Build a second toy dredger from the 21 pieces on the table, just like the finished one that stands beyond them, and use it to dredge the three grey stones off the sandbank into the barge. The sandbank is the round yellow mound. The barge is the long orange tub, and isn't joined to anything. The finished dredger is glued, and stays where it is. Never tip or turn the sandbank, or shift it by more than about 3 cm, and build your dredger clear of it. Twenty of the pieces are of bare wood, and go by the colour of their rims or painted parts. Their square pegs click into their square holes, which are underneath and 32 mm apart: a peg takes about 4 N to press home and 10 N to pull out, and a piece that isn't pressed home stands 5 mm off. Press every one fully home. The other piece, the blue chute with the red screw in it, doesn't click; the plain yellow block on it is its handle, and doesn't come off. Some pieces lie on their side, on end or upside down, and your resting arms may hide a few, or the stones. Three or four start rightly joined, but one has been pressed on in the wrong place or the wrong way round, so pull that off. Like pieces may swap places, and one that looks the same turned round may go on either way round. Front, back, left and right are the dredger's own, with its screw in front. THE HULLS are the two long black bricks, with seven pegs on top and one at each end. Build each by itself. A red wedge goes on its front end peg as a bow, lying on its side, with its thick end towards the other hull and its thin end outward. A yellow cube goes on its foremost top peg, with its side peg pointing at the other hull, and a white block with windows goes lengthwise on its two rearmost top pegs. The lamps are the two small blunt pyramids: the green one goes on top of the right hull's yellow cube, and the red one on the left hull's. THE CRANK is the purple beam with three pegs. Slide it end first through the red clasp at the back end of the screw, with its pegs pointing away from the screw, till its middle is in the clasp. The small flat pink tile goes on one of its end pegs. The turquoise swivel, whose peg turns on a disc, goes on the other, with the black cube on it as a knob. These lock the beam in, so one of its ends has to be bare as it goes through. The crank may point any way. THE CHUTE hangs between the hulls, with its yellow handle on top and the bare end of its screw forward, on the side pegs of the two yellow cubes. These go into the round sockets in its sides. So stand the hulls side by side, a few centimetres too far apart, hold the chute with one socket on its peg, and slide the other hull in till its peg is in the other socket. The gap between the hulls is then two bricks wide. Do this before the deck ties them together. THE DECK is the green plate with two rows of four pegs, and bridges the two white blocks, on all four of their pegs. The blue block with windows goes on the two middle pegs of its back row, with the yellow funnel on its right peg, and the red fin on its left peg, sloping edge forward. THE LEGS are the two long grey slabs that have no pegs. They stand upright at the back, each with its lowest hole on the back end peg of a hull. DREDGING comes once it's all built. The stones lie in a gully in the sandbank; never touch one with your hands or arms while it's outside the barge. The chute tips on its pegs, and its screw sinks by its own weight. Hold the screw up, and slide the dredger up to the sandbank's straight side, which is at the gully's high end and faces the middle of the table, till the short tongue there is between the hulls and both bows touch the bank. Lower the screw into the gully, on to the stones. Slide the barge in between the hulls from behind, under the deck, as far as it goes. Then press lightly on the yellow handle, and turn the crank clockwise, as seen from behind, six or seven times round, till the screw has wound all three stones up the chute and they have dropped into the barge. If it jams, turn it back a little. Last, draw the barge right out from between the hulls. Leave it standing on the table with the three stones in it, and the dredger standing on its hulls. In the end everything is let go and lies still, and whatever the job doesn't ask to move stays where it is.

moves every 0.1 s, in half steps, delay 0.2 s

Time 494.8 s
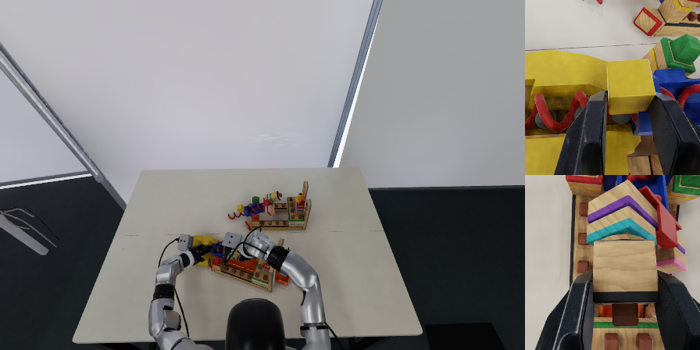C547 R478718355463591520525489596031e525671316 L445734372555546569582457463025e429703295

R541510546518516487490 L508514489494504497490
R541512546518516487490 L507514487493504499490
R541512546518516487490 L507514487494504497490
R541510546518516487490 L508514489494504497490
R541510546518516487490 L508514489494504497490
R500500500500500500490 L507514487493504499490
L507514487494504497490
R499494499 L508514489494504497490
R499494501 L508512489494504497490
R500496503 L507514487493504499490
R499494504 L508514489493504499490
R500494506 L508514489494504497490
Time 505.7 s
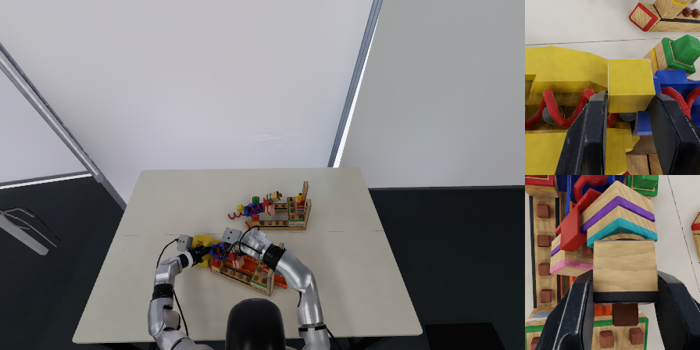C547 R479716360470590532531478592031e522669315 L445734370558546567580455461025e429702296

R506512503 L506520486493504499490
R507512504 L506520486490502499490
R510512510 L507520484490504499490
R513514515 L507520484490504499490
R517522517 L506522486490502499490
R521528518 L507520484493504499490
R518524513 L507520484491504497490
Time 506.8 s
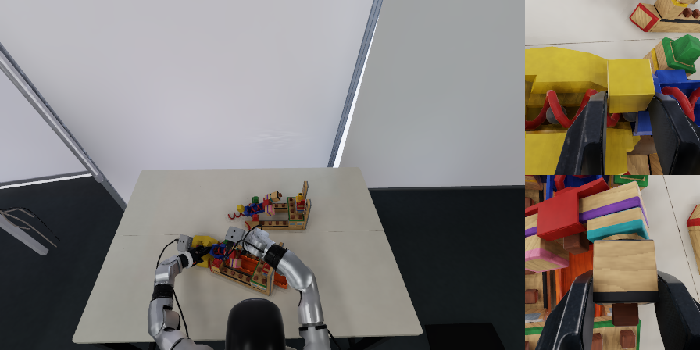C547 R482718363470590533532477592031e523671316 L445734370558546568581455461025e429702295

R511528491 L508520486491504497490
R513530490 L508520483491504497490
R511528489494502497490 L507520484493504499490
R508526489491502497490 L508520486493504499490
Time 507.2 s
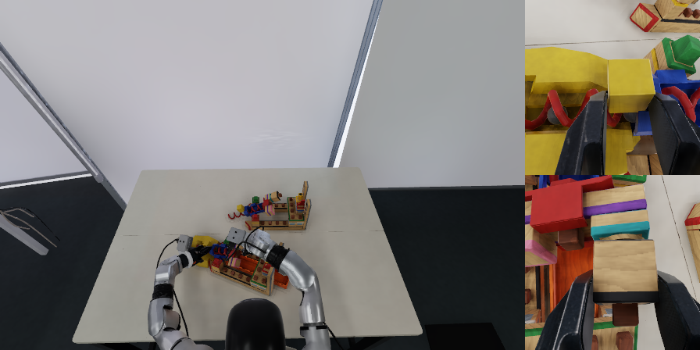C547 R482720363470589534531475592031e525672316 L445734370558546568581455462025e429702296

R508524489491502497490 L507518484491504497490
R508524489491502497490 L507520484490504499490
R508524489491502497490 L507522484490504499490
R508524489491502497490 L507522484490504499490
R508524489491502497490 L507520484491504497490
R508524489491502497490 L507520484491504497490
R508524489493502496490 L507520484490504499490
R508524489493502496490 L507520484490504499490
R508524489490502496490 L507520484490504499490
R508524489490504496490 L507520484490504499490
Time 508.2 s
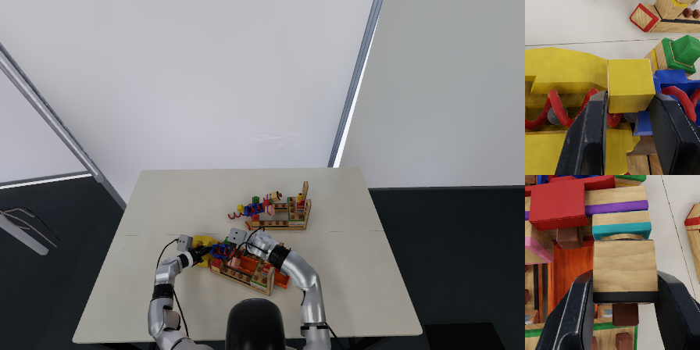C547 R483720364469589535531475592031e526673316 L445734370558546568581455461025e429702295

R508524489491504497490 L507520484490504499490
R508524489493502496490 L507520484490504499490
R508524489493502496490 L507520484491504497490
R508524489493502496490 L507520484491504497490
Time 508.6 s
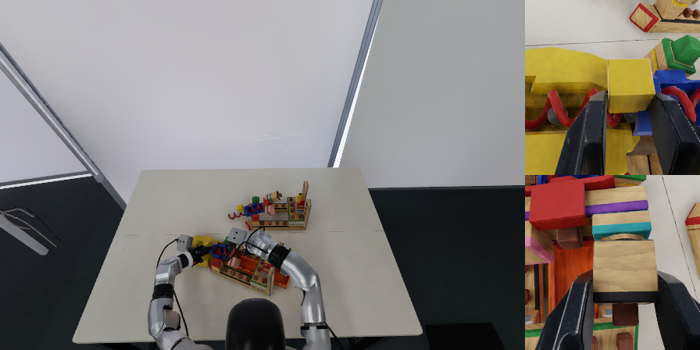C547 R483720364469589534531475592031e526673316 L445734370558546568581455461025e429702295

R508522489493502496490 L507520484490504499490
R510528490491502497490 L507520484490504499490
R513534490490502496490 L507522484490504499490
R515538487491502497490 L507520484491504497490
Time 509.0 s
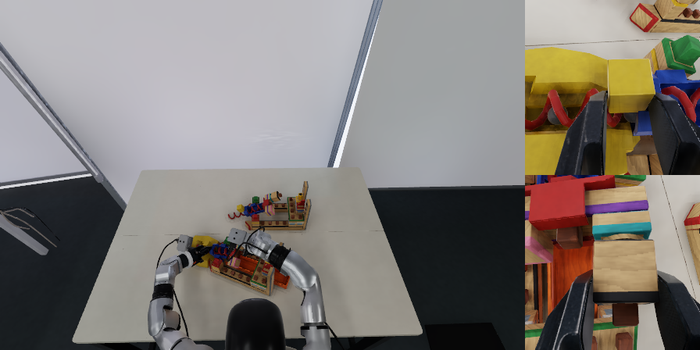C547 R483720364469589535531475592031e526673316 L445734370558546568581455461025e429702295

R515538484493502496490 L507520484490504499490
R510532482493502496490 L507520484492504500490
R507528479491502497490 L507520484492504500490
R505526480491502497490 L507520484491504497490
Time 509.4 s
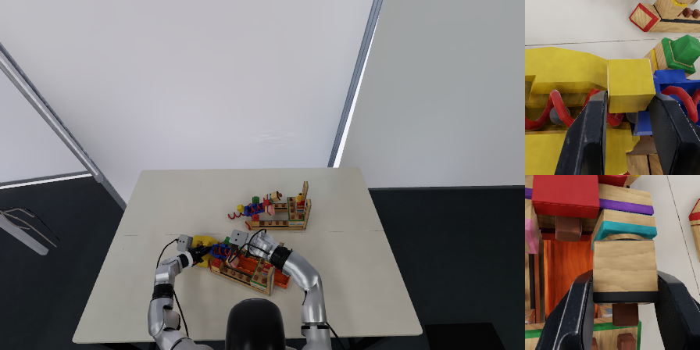C547 R484723363470589535531475592031e527674317 L445734370558546568581455461025e429702295

R504524482491500497490 L507522484491504497490
R504520482490500499490 L507522484490504499490
R503520483490500499490 L507522484490504499490
R503520483489502497490 L507520484490504499490
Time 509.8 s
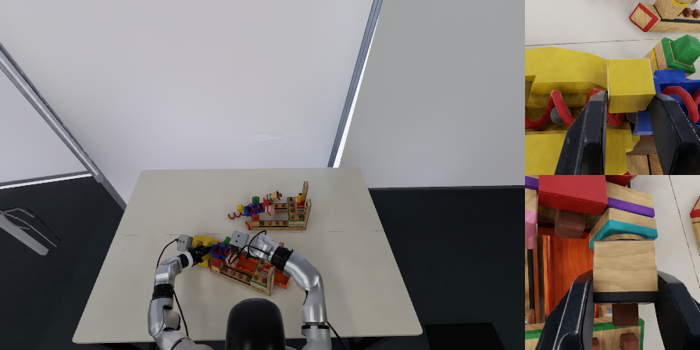C547 R485724363470589536531474591031e528675317 L445734370558546568581455461025e429702295

R503520483489502497490 L507520484491504497490
R503516486491500497490 L507520484490504499490
R501510487494500500490 L507520484490504499490
R501508490 L507522484490504499490
